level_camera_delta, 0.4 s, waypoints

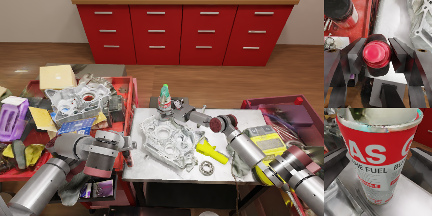R -1 756 686, -60 41 68, 75 -1 66, 81. L -168 732 412, -6 91 41, 99 0 16, 32. Camera 857, -1 75 66, 100 1 0

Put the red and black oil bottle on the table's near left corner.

R500500500499500499501 L507522486501500500468
